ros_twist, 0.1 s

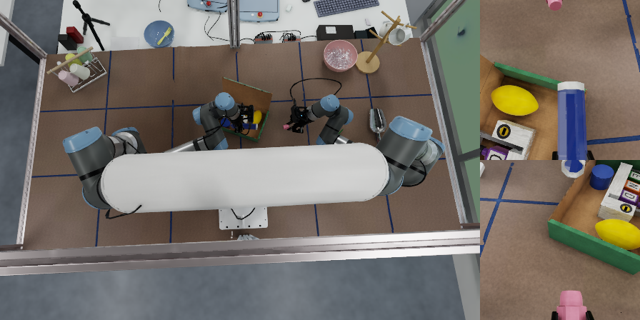R 389 -271 129, -3 50 -87, 100 6 0, 28. L 390 -15 173, -2 -25 -97, -100 10 0, 30. Camera -148 13 1628, 24 0 -97, -5 -100 -1

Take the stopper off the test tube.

right_twist: {linear: {x: 0.015, y: -0.154, z: -0.089}, angular: {x: -0.01, y: 0.00, z: 0.20}}
right_gripper: {position: 0.000}
left_twist: {linear: {x: 0.000, y: 0.000, z: 0.000}, angular: {x: 0.00, y: 0.00, z: 0.00}}
left_gripper: {position: 0.000}
